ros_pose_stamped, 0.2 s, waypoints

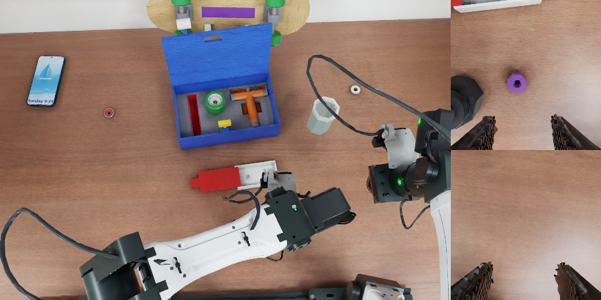R 222 -288 181, 25 1 -97, 9 -100 1, 45. L 169 -82 113, 25 -4 -97, -1 -100 4, 42. Camera 23 20 891, 37 0 -93, -3 -100 -1
right_pose: {position: {x: 0.2223, y: -0.2877, z: 0.1809}, orientation: {x: -0.991, y: -0.044, z: -0.125, w: 0.001}}
right_gripper: {position: 0.0448}
left_pose: {position: {x: 0.1691, y: -0.0822, z: 0.1129}, orientation: {x: 0.992, y: -0.005, z: 0.125, w: 0.021}}
left_gripper: {position: 0.0418}

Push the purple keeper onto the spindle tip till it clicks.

right_pose: {position: {x: 0.2242, y: -0.2868, z: 0.1827}, orientation: {x: -0.990, y: -0.047, z: -0.134, w: 0.005}}
right_gripper: {position: 0.0453}
left_pose: {position: {x: 0.1619, y: -0.0775, z: 0.0895}, orientation: {x: 0.992, y: 0.001, z: 0.127, w: -0.003}}
left_gripper: {position: 0.0416}
